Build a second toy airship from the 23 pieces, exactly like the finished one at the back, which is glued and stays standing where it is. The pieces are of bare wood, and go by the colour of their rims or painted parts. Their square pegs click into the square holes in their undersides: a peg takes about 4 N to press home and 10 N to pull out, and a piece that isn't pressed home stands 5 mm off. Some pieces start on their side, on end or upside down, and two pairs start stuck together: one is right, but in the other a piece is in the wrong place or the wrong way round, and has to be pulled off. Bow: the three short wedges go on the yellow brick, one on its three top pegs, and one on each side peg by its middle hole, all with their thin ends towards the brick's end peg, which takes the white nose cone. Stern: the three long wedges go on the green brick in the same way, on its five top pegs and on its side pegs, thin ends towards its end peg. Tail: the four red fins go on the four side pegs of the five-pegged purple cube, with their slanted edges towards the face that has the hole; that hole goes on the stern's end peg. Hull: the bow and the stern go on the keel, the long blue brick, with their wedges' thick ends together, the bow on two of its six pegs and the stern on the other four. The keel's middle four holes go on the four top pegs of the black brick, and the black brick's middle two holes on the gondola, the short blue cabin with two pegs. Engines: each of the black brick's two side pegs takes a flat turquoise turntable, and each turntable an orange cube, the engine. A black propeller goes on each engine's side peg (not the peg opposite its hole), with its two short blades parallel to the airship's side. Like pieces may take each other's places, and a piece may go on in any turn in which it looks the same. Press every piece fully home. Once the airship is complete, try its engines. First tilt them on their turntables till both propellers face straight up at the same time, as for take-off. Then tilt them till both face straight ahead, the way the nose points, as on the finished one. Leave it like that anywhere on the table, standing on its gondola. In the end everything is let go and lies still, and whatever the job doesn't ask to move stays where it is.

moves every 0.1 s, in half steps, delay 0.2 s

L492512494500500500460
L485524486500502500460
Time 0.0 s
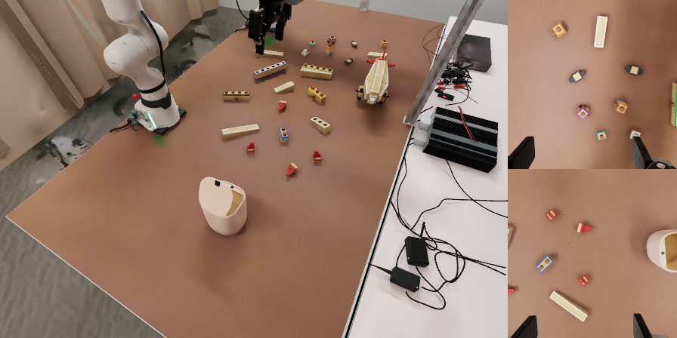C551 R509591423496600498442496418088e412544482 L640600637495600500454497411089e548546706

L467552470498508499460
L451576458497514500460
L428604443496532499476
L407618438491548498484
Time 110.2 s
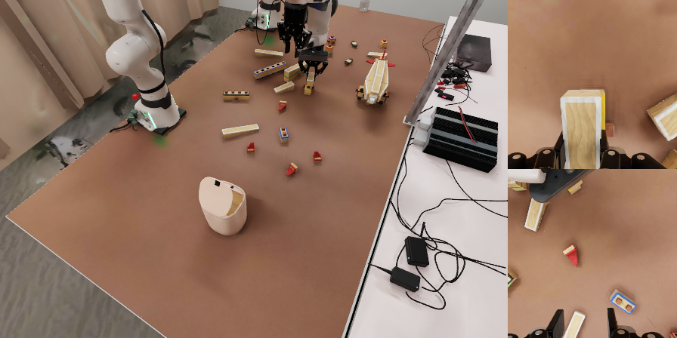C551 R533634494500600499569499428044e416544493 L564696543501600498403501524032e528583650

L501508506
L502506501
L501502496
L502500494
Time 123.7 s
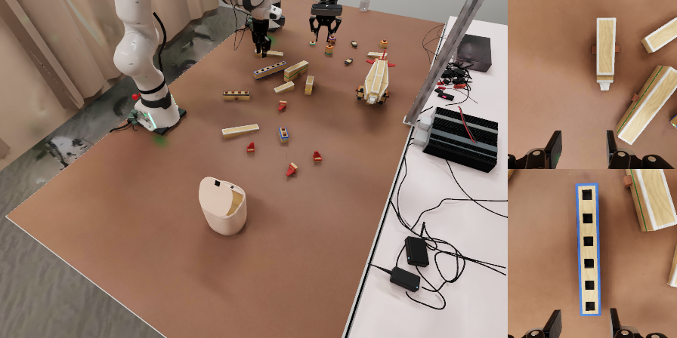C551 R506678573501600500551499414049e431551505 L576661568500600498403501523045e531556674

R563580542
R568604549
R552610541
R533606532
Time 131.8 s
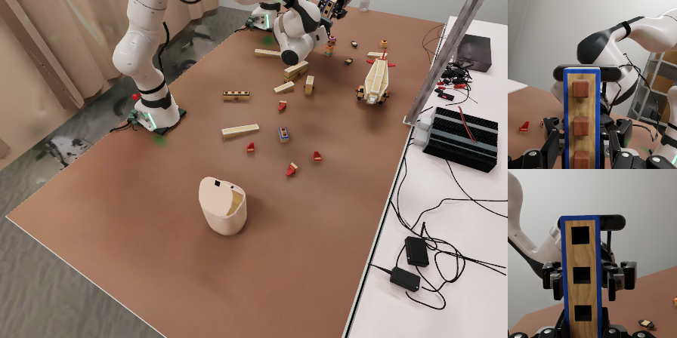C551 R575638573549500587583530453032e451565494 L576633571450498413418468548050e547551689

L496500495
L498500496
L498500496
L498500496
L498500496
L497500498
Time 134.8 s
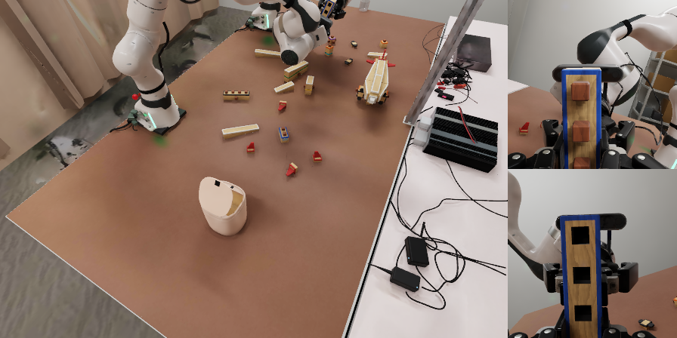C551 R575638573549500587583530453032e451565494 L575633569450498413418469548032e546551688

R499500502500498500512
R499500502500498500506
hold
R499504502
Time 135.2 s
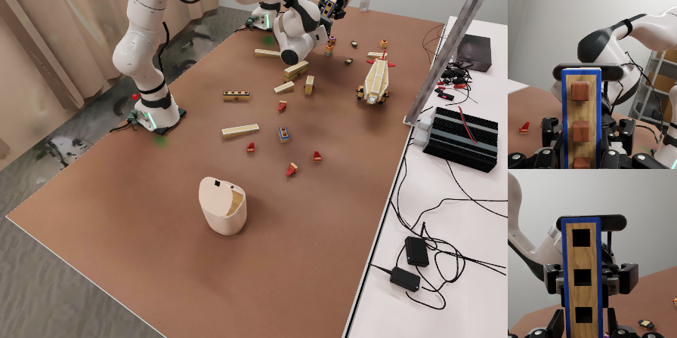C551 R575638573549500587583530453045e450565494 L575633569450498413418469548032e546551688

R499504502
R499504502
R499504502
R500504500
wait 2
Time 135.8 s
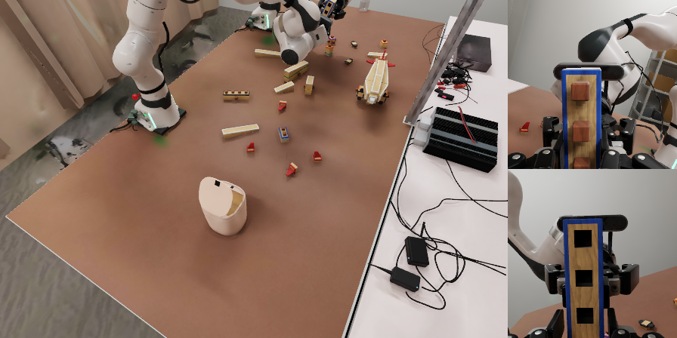C551 R574638573549501587583529453045e450565494 L575633569450498413418469547032e546551688

hold
R499502492
R493502482
R482502461
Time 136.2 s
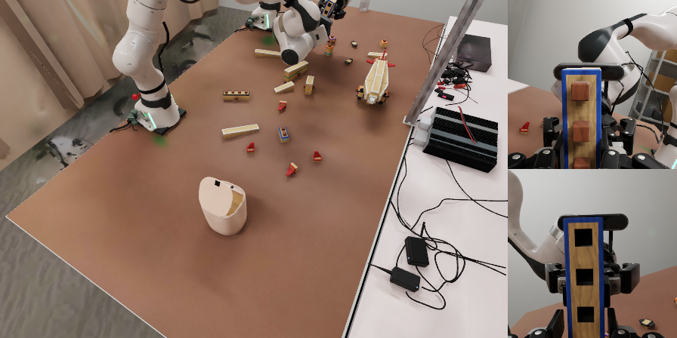C551 R574638573549501587583530453045e450565494 L575633569450498413418469547032e546551688

R469502442
R460498427
R452494421
R454488435 L483496502
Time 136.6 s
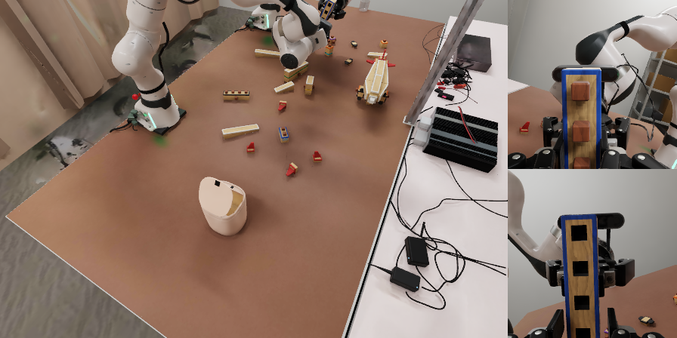C551 R572640568548500588583531454045e450564492 L575633569450498413418469547032e546551688

R460486453 L466496505502500497490
R471488476 L430504513514500485490
R480490493 L398510519525500474490
R487490500 L372522527541504458490
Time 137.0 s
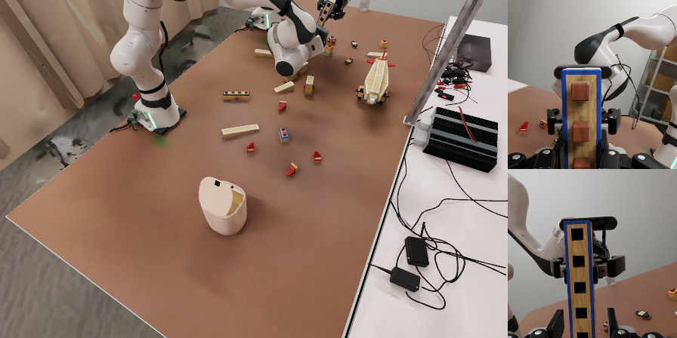C551 R568640558548500588583531454045e446561488 L574634569450500413417469547032e545551689

R492492501 L358528539552508447490
R494492501 L358540546561510438490
R494492501 L361552548564512435490
R497494500 L373568542562514437490
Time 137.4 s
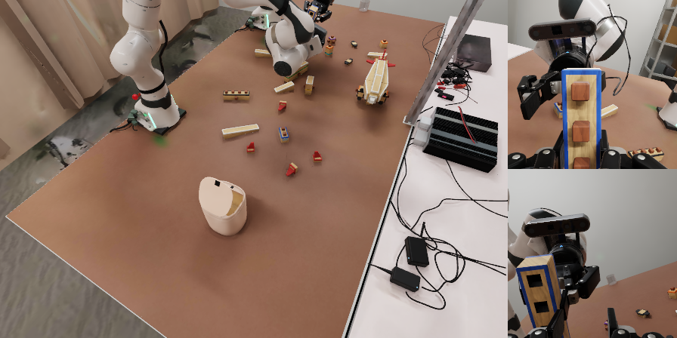C551 R566639557548500588583531454045e445560488 L557641570452529417412478543032e536545699

L385582536563516440490
L411588526557516448490
L430586517550514453490
R502504501 L448586509546512459490
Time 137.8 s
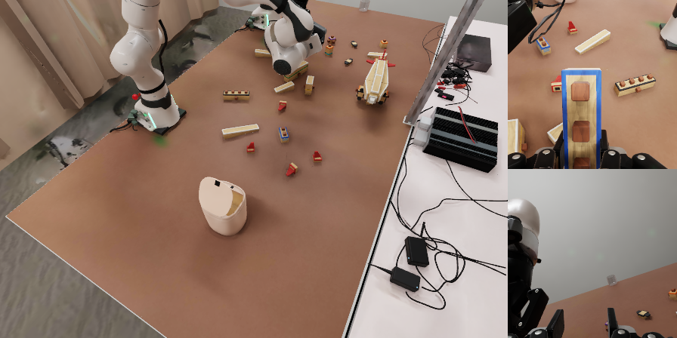C551 R566638557548500588583531454045e444559489 L535651576463569438411492545032e528542708

R502504501 L456590505543512462490
L460600500545512464490
L459606494548514463490
L456630489553518462490
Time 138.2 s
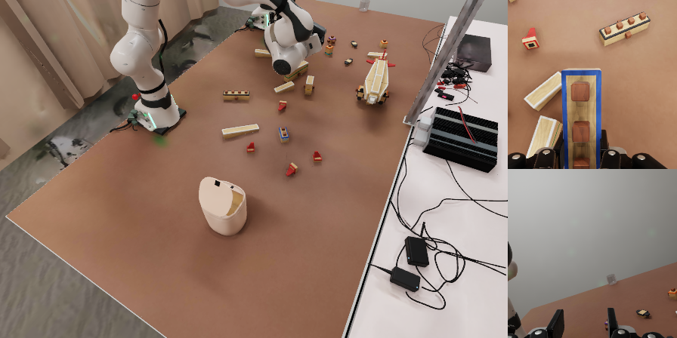C551 R565638558548500588584530454045e444559489 L525663581477589461414500551032e525543703

L456654485562520461490
L470662477548514469490
L486662469534508478490
L503634470520504487490
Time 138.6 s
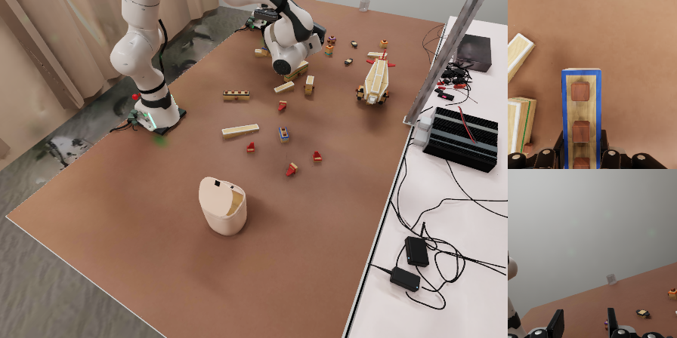C551 R565638558548501588584530454045e444559489 L517680585493599488419501559032e524548690

L517602478512502491490
L521562476503500492490
L518534479500500493490
L514516481
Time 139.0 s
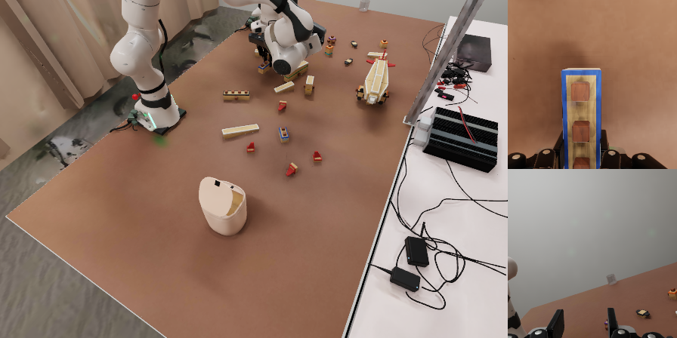C551 R565638558548501588584530454045e444559489 L515700584497600500421498561032e522557673

L510508483
L510506483
L511506486
L511508486
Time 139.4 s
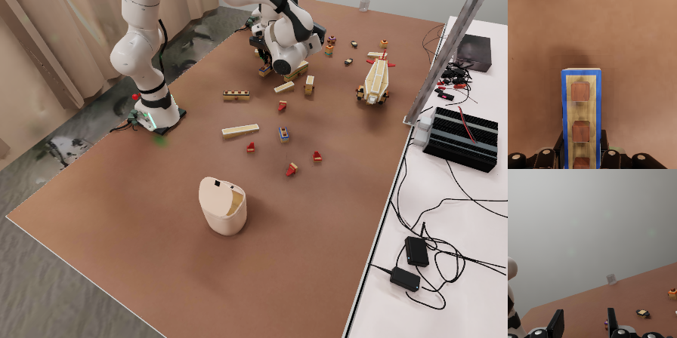C551 R565638558548501588584530454045e444559489 L515703583498600500421498561032e522558671

L511508486
L510508487
L504508491
L504508495
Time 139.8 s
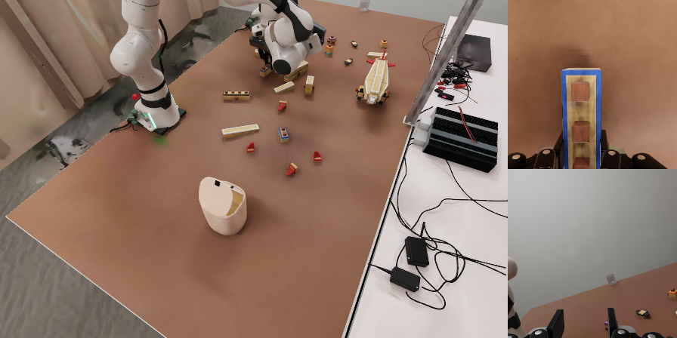C551 R565638558548500588584530454045e444559489 L516702582499600500421500561032e522559670

L500504500
hold
hold
L500496503
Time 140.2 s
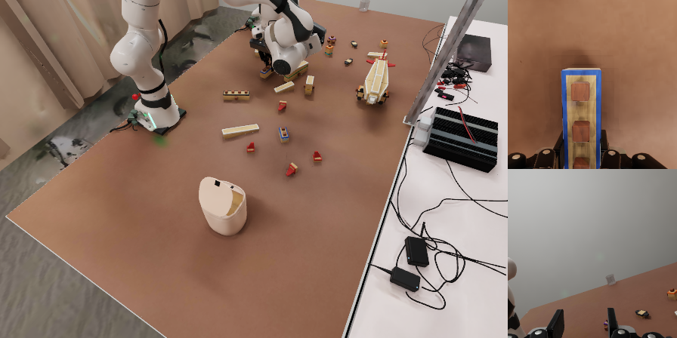C551 R566638557548500587583530454045e444559489 L517704581500600500421500561032e522560669

L500496503
L500496503
L500496503
L500496503
L500496503
L500496503
L500504503499502502490
L500510503498502503490
L499516502496502505490
L499522502496502505490
L499528502496502505490
L499526502496502505490
L500526500496502505490
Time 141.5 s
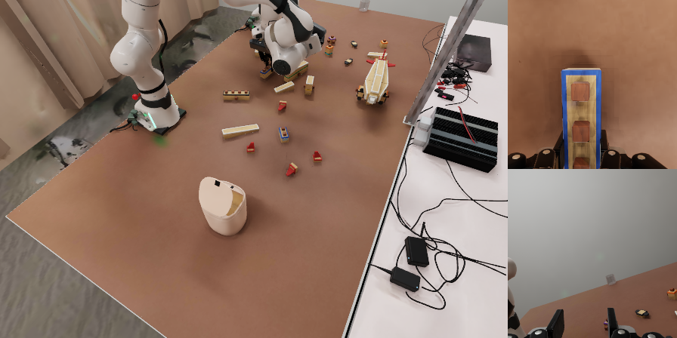C551 R565639557548500587583530454045e444559489 L517704581500600500421500561032e522560669

L500524500496502505490
L498520499496502505490
L500518497496502505490
L500514497496502505490
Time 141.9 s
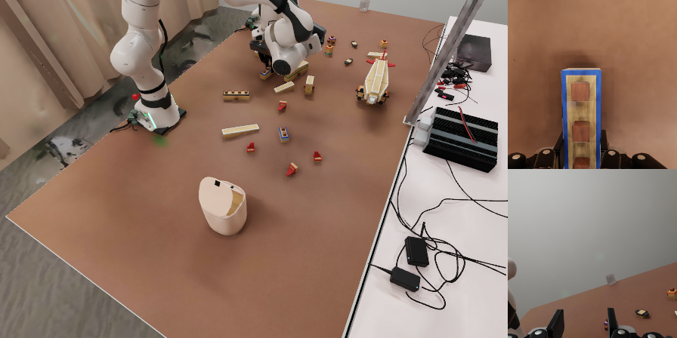C551 R565639557548500587583530454045e444559489 L517706581500600501421500561032e522561668

L498514496495502506490
L498512496495502506490
L498512496495502506490
L497512500496502505490
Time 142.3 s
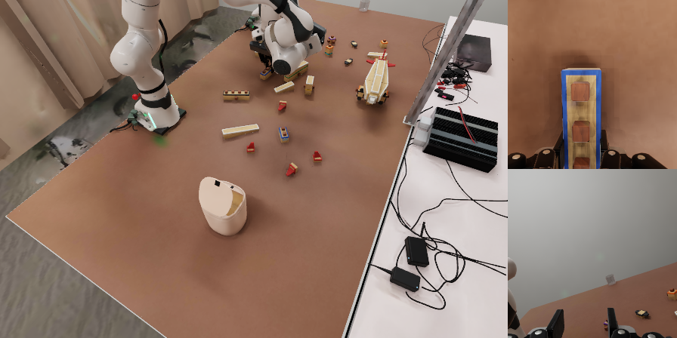C551 R566638557548500587583530454045e444559489 L517707581500600501421500561032e522561667

L495510504
L492504504
L492502504
L492502504
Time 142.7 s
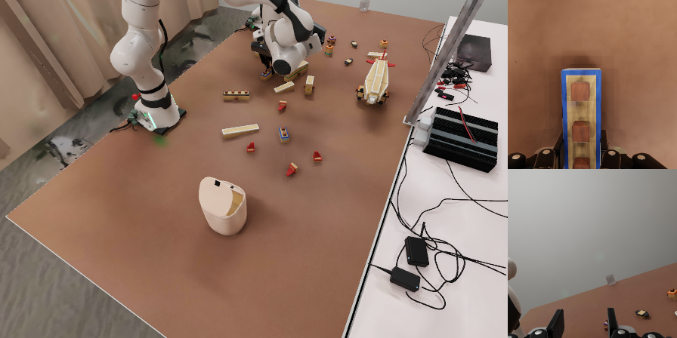C551 R566638558548500587583530454045e444559489 L518708580499600499421500562032e523562667

L492502504
L492502504
L492502504
L492502504
L492502504
L492502504
L492502504
R494500488 L496500502500500500514
R486500475499500502500 L500498500500500500512
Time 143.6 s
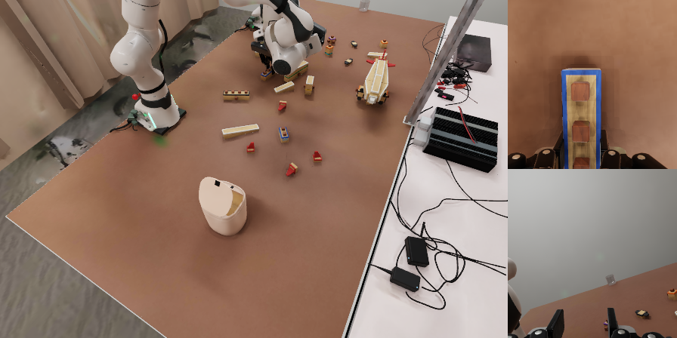C551 R566639558548500587583530454045e444559489 L518708580499600499421500562032e523562667

R471502448486500509500 L500498500500500500512
R454504421471500516500 L500498500500500500507
R434502401450500530500
R417492390436500539500
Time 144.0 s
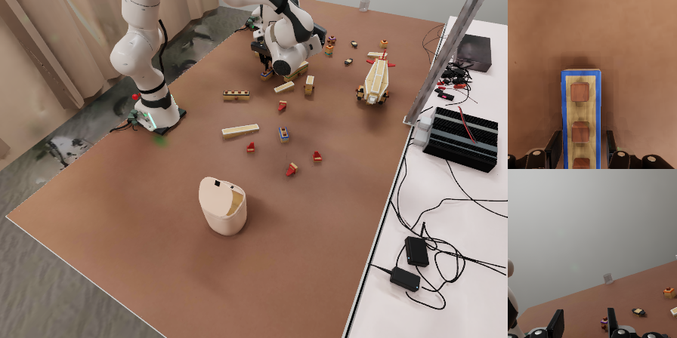C551 R566640555549503587583529452045e443558489 L518708580499600499422500562045e523562667

R409480392428500543500
R404478395425502544500
R406486402429502542500
R411498406432504541500
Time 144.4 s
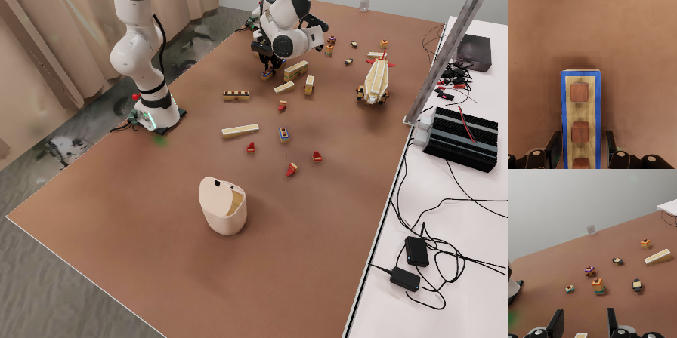C551 R561641539545538581579526444045e432551490 L517708580499600499422500562045e523562667

R417508408434504541500
R421512406436506539500
R423512402436506539500 L502486501
R424508401433506540500 L502472501
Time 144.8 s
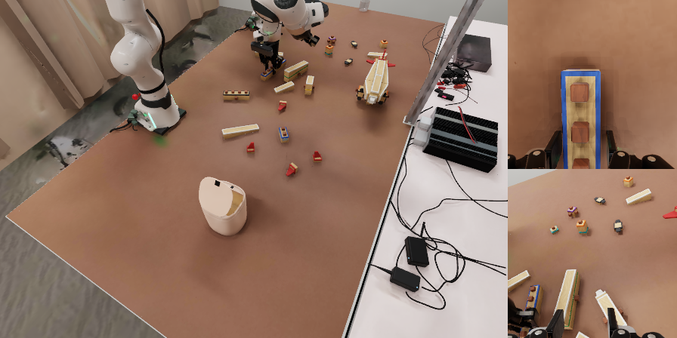C551 R551640526533572560574519436045e420546493 L517708580498600499421500562045e523562667

R422504397430506543500 L503436502
R422498391428506543500 L503402502
R425496386436506539500 L520376473503518500505
R428494386444506535500 L536364442504536498505
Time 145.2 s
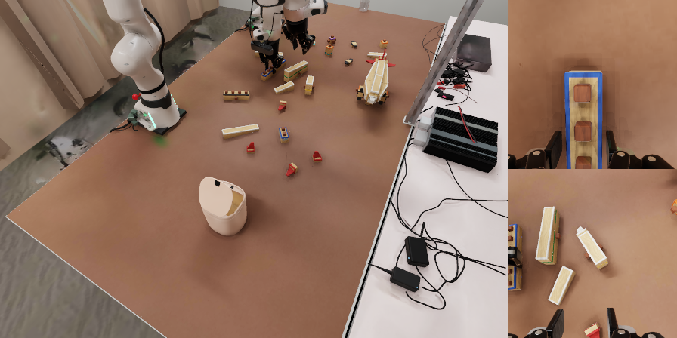C551 R542642513518594530571509431045e417544494 L518705580498600498421500562045e523560668

R438496399459508524500 L557384400502550497500
R448496413472508517500 L568412369502558497500
R461498436482508511500 L576458349504564495500
R466496452488508509500 L581498336505568494500
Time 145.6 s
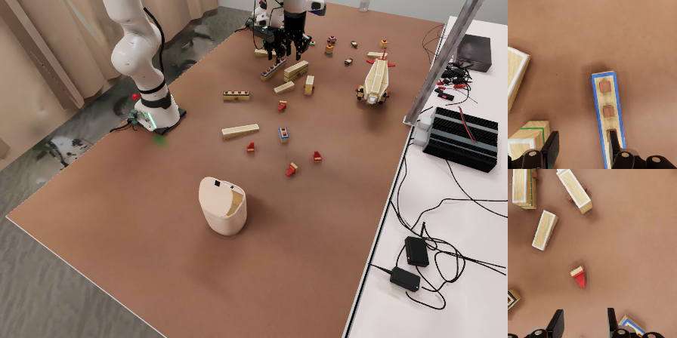C551 R535641501505600506571501430045e417544494 L523686572498600498434500575050e525557673

R469494464490508507500 L566550359506554492500
R471494468490506507500 L550586387506538492500
R470494470490506507500 L528590429505522494500
R470494470490506507500 L517576458505512494500
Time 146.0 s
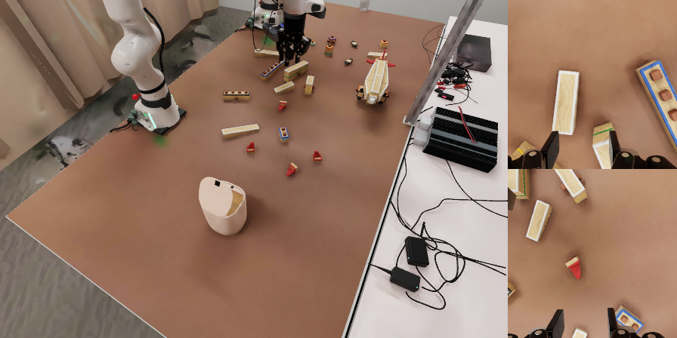C551 R534642498503600504571500429045e416544493 L533682553497600498461501592050e530565664

R476492475492506504500 L512546474503506492500
R482492484496504502500 L513522480500502493500
R488496493 L513506482499502492500
R491500498 L515502484499502492500
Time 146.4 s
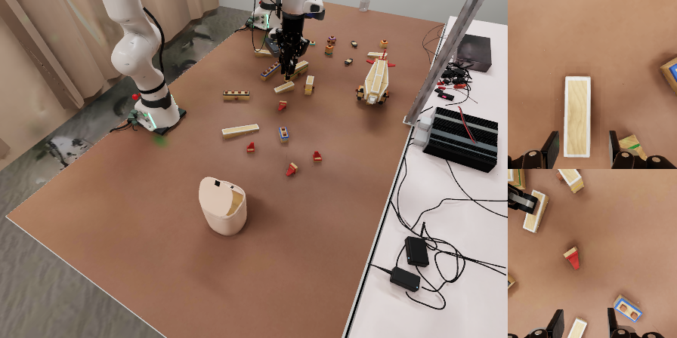C551 R532641495501600501569500428045e416544493 L534694548497600501467498594050e532575655

R494506501 L515502484499502492500
R496508502 L514502485499502492500
R498506503 L514504485499502492500
L514504485499502492500
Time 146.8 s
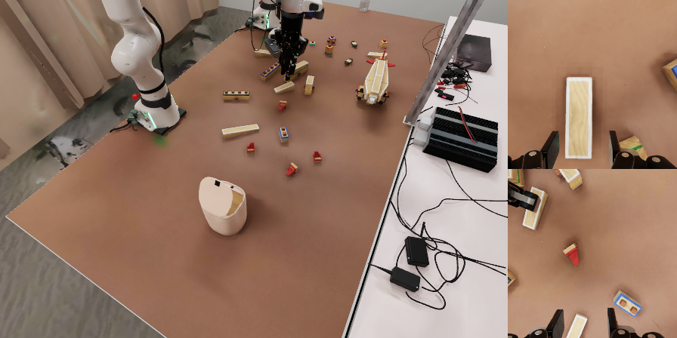C551 R531641494500600500568500427045e415544493 L534694547497600501467498594050e532575655

L510504487
R504498501 L507504490
R506498499 L504504495
R504500498 L501502498
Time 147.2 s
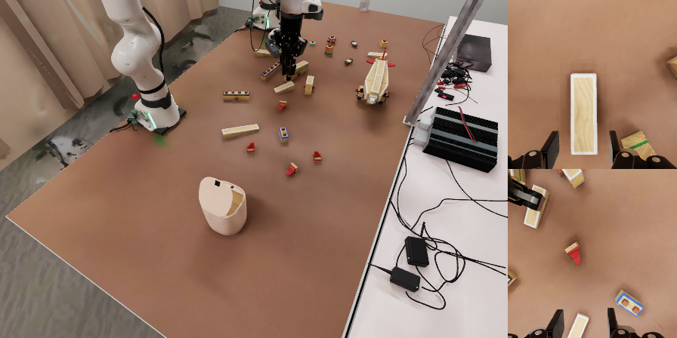C551 R530641494500600500569500427045e415544494 L535694546500600500469500595050e532576654

hold
hold
hold
hold
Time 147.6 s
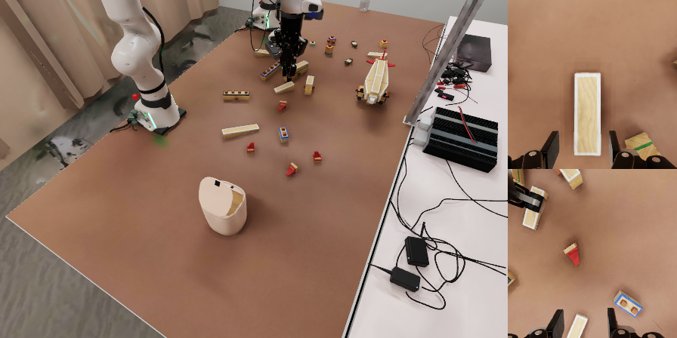C551 R531641494501600500569500427045e414544493 L536695545500600500468500595050e532577654

hold
L494508501
L490516500
L487524498
L484530495
L486534492
L490534490
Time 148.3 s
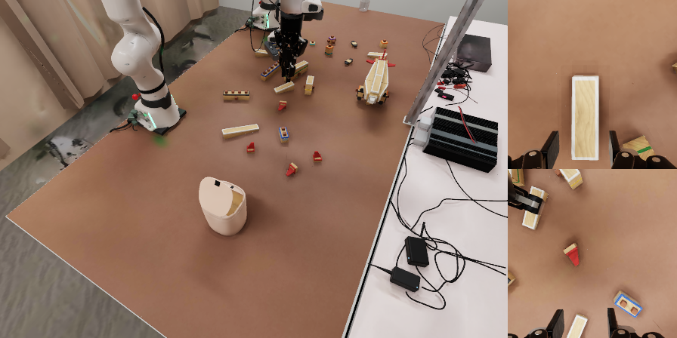C551 R531641494501600500568500427045e414544493 L534697546500600501467500595050e532578653

L493542490
L496548492
L496548492
L496548492
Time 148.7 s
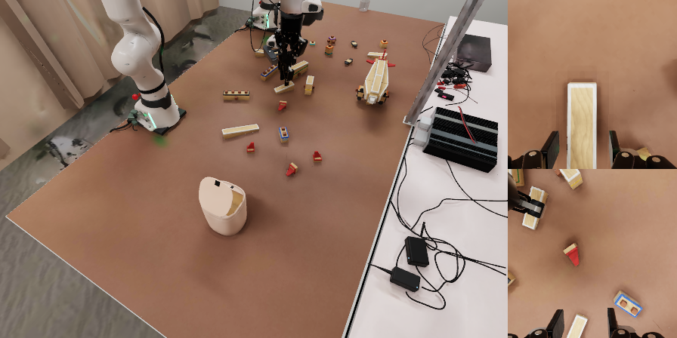C551 R531641494501600500568500427045e414544493 L533702546500600501467499594050e532580652

L497538490
L499530492
L499518492
L499510492
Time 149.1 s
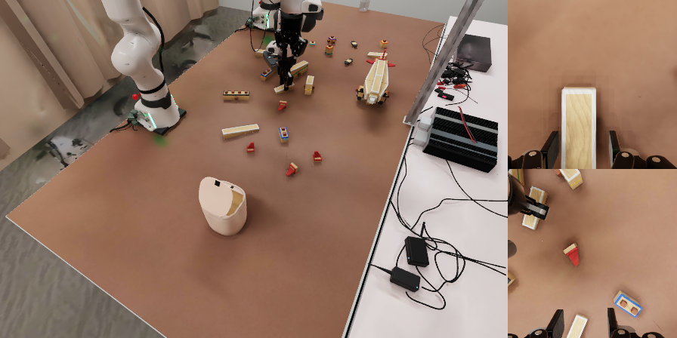C551 R531641494501600500568500427045e414544493 L533708546499600501467499594050e532583650

L499504492
L499502492
L499502494
L499504494
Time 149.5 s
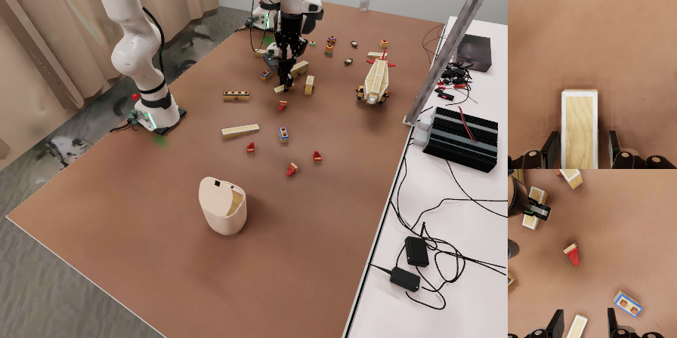C551 R531641494501600500568500427045e414544493 L533710545499600501467499595050e532585649

L498504496
L500504497
hold
L506500499
L506498499
L504498501
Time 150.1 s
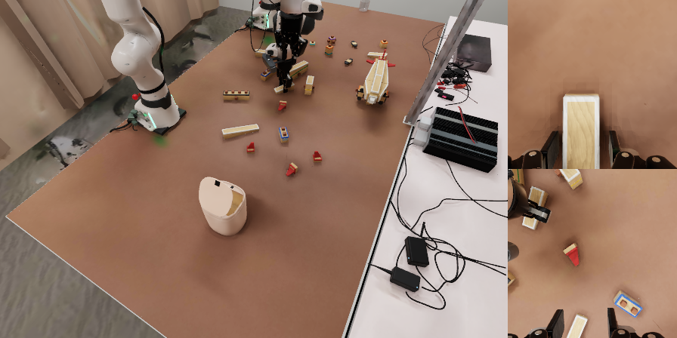C551 R531641494501600500569500427045e414544493 L532710545500600500468500595050e532585649

hold
hold
hold
hold
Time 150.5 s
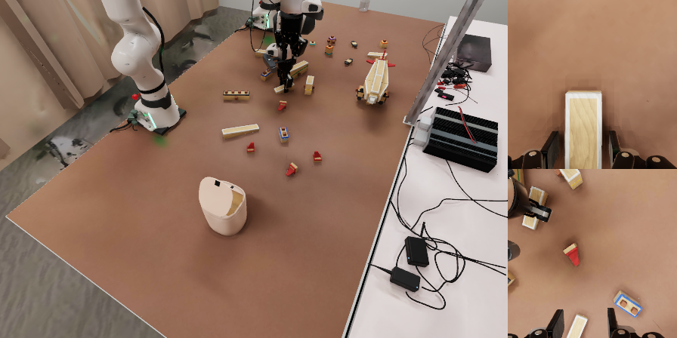C551 R531641494501600500569500427045e414544493 L533710545501600500467500595050e531585649

L499500502502498501460
L499500502502498501460
L499500502502500501460
L499500502502500501468
L499500502502500501468
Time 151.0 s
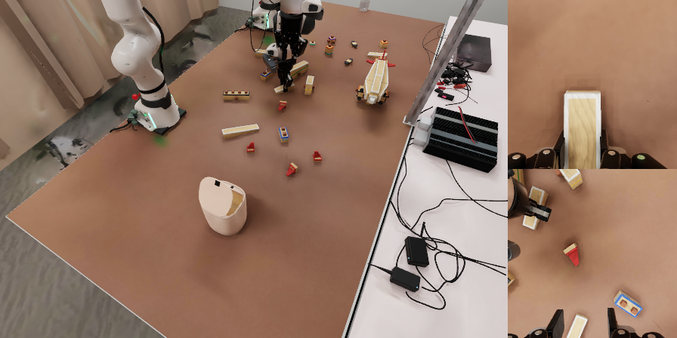C551 R531641494501600500569500427045e414544493 L533710545501600500467500594032e531585649

L499500502502500501468
hold
hold
hold
hold
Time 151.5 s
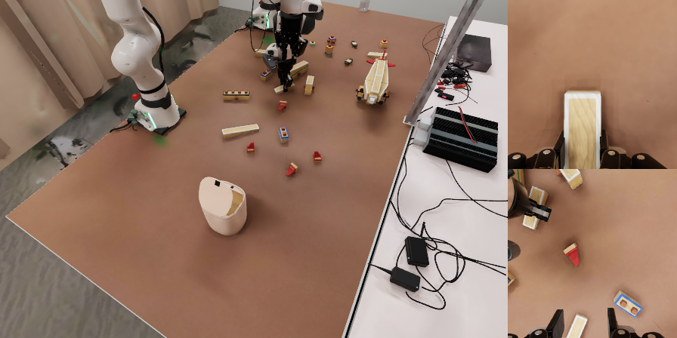C551 R531641494501600500569500427045e414544493 L533710545501600500467500594032e531585649

hold
hold
hold
hold
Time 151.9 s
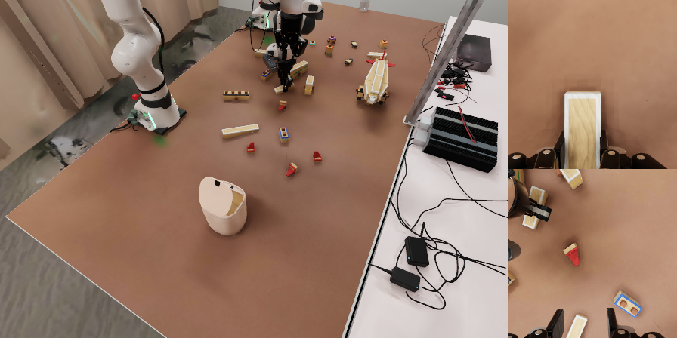C551 R531641494501600500569500427045e414544493 L533710545501600501467500594032e531585649

L497484500
L497470500
L499434504
L500400507
L516370545
L531354578
L550362623
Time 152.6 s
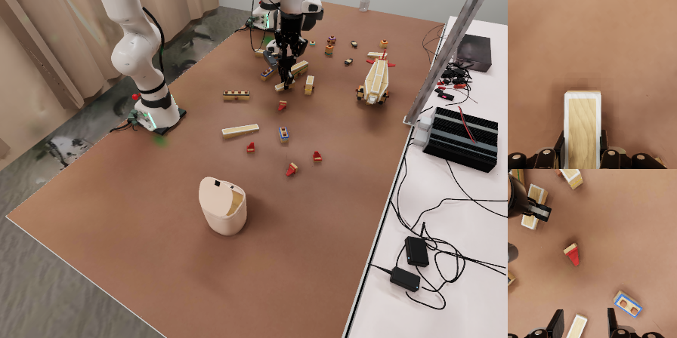C551 R531641494501600500569500427045e414544493 L534703543501600501467500594032e531582651

L564378658
R507508510500500500504 L570394680
R513514520 L567406690
R530532543500494500500 L563414690
